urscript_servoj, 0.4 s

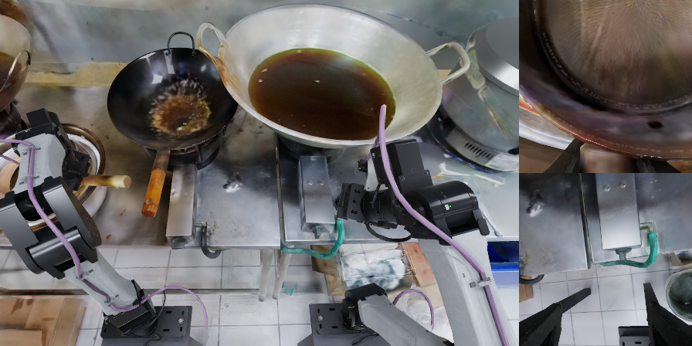R joints 14 54 78 -85 -2 25, 176 -210 300, 46 15 -87, -12 -96 -23, 56. L joints 30 102 84 -55 -9 -47, 334 478 153, 19 28 -94, 97 -22 13, 27. Camera -117 4 856, 56 -3 -83, -2 -100 3
servoj([0.2423, 0.9458, 1.3690, -1.4849, -0.0386, 0.4323]) # right
rq_move(96) # right
servoj([0.5176, 1.7781, 1.4675, -0.9542, -0.1490, -0.8241]) # left
rq_move(177) # left

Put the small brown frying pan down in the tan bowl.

servoj([0.5191, 1.8296, 1.4699, -0.9815, -0.2446, -0.8029]) # left
rq_move(255) # left
